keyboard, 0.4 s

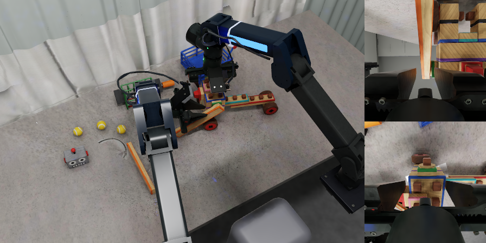R 89 908 817, 0 100 1, 99 0 16, 78. L 60 916 709, 95 29 15, -15 -2 99, 29. Camera 1037, 0 81 59, 100 1 0

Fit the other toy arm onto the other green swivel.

R> r6 w1 L> a30 f2 s12 i4 e3 j5
